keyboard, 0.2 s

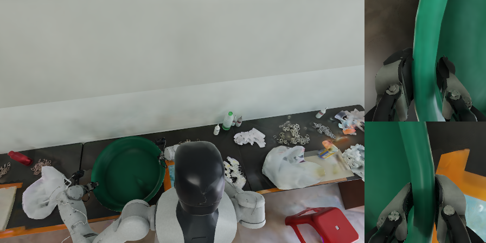R -176 1292 531, -45 86 24, 85 34 39, 19. L -596 1292 343, 14 86 48, 87 -34 35, 21. Camera 1400, -2 84 54, 100 2 0

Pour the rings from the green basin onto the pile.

R> a1 f19 s1 k3 l1 x19 L> a1 f19 s2 k3 l1 x21
